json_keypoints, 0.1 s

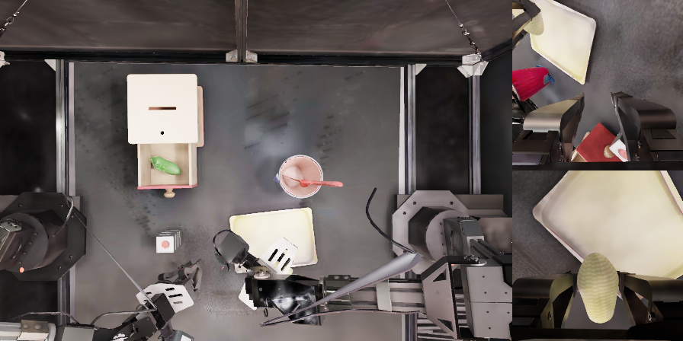R -68 -74 68, -9 -16 -98, 82 -57 2, 38. L -57 102 98, 36 -48 -80, -30 75 -59, 30. Camera 148 0 826, 0 -4 -100, 0 -100 4
{"right": {"points": [-57.7, -54.9, 186.4, -91.9, -57.4, 67.8, -44.5, -90.0, 68.8]}, "left": {"points": [-100.1, 159.4, 193.9, -64.2, 120.7, 83.3, -49.0, 83.3, 112.6]}}

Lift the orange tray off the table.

{"right": {"points": [-58.7, -52.0, 189.0, -77.3, -63.0, 70.5, -60.9, -74.4, 70.7]}, "left": {"points": [-100.2, 159.3, 194.0, -64.2, 120.1, 83.7, -49.4, 83.5, 112.3]}}
